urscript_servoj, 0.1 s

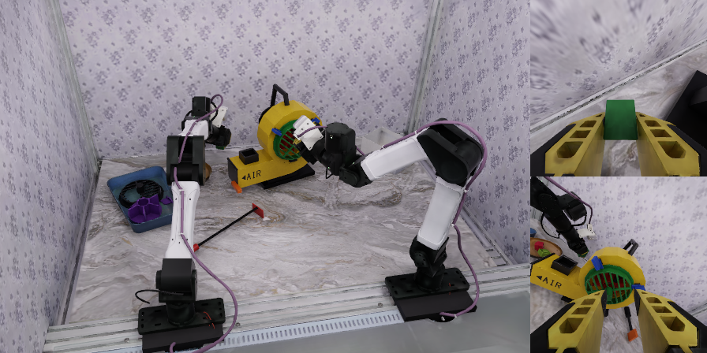R joints 40 86 42 41 25 -37, 390 -69 255, 97 26 -5, 23 -75 62, 33. L joints -11 153 137 -23 16 13, 676 150 95, 69 -39 -61, -50 -87 -1, 30. Camera -735 226 941, 80 -13 -58, -16 -99 0
servoj([0.7002, 1.5020, 0.7387, 0.7089, 0.4407, -0.6416]) # right
rq_move(165) # right
servoj([-0.1885, 2.6665, 2.3941, -0.4060, 0.2863, 0.2344]) # left
rq_move(173) # left

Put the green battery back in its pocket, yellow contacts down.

servoj([0.6448, 1.4102, 0.7355, 0.4961, 0.3699, -0.4421]) # right
rq_move(144) # right
servoj([-0.1765, 2.5061, 2.3259, -0.5520, 0.4346, 0.3809]) # left
rq_move(255) # left
